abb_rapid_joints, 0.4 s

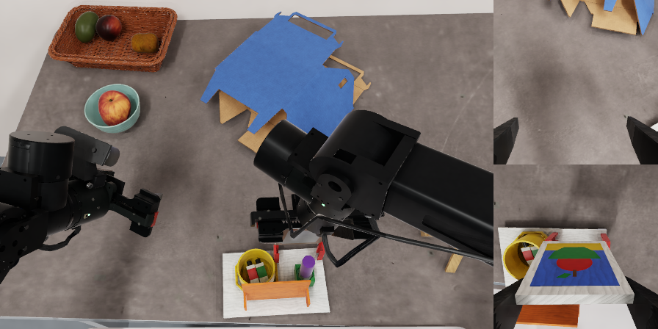R joints 54 92 85 -75 2 50, 195 -58 169, 8 9 -99, 5 -99 -9, 76. L joints -16 56 52 -45 7 8, 262 206 192, 57 -29 -77, -45 -89 0, 87. Camera -1 1 710, 50 5 -87, 0 -100 -5
T_ROB_R: MoveAbsJ [53.7,91.9,85.0,-75.4,1.7,50.2], vmax, fine, tool0;
T_ROB_R: g_MoveTo 75.8;
T_ROB_L: MoveAbsJ [-16.4,56.5,52.3,-44.7,7.0,8.1], vmax, fine, tool0;
T_ROB_L: g_MoveTo 87.4;

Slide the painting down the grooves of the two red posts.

T_ROB_R: MoveAbsJ [53.6,91.7,83.9,-75.0,1.8,50.4], vmax, fine, tool0;
T_ROB_R: g_MoveTo 64.5;
T_ROB_L: g_MoveTo 87.8;
